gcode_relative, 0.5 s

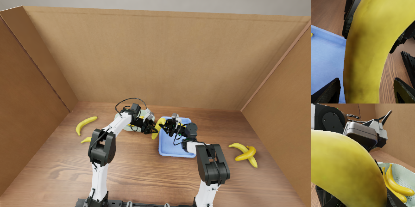R 408 -39 248, 30 95 9, 94 -28 -18, 34. L 391 -10 204, -17 -95 -28, -88 1 48, 58. Camera -49 -19 901, 69 3 -72, 6 -100 2

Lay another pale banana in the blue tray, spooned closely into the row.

T1 G91 G1 X10.7 Y-8.3 Z-13.0 A-11.0 B0.5 C-0.4 S0.0
T2 G91 G1 X6.3 Y61.7 Z5.4 A2.7 B-1.1 C3.2 S58.3
